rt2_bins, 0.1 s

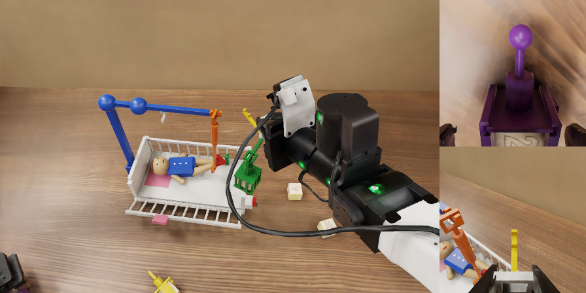R 383 -52 284, 80 50 -35, 53 -85 0, 22. L 131 446 40, -1 -1 -100, 66 -75 0, 68. Camera 7 -5 703, 60 6 -80, 5 -100 -4

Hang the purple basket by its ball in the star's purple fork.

0 128 128 128 128 128 128 226 128 128 128 128 128 128 63
